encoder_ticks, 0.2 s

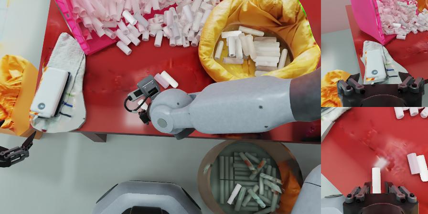R joints 35 66 -101 110 126 -18 34, 406 -2 22, 27 22 -94, 66 -75 1, 33. L joints 120 -70 -70 -137 -26 29 27, 306 329 146, 79 -21 -57, -27 -96 -3, 90. Camera 176 -51 907, 26 1 -97, 5 -100 0
2446,2801,904,3301,3480,1843,2431,33,3417,1251,1248,490,1756,2380,2358,90

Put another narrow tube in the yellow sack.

2439,2805,903,3296,3480,1844,2427,0,3417,1251,1248,490,1756,2380,2358,90
